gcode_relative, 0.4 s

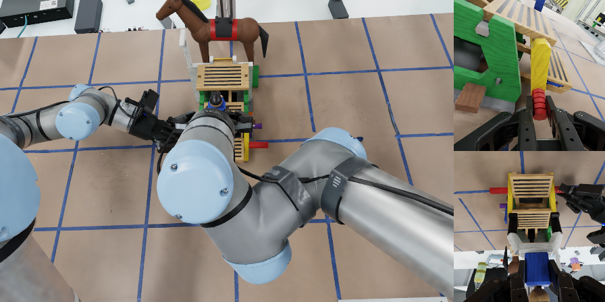R 478 20 294, 70 -2 -71, 3 100 0, 35. L 525 110 56, -24 -86 -45, -91 4 42, 20. Camera 175 -20 791, 40 4 -91, -2 -100 -5

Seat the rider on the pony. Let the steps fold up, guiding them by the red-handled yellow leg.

T1 G91 G1 X7.5 Y2.9 Z1.0 A-1.0 B1.1 C1.1 S0.1
T2 G91 G1 X0.0 Y0.0 Z0.0 A0.0 B0.0 C0.0 S0.3
